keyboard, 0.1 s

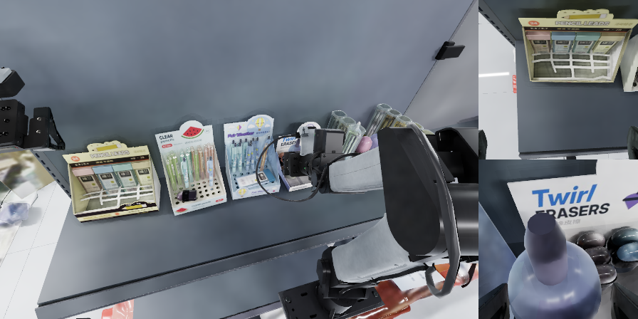R 173 475 497, -16 54 83, 99 4 16, 70. L -359 245 281, -12 87 47, 97 1 23, 98. Camera 562, 0 69 72, 100 0 0

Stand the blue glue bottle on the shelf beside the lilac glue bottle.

R> x1
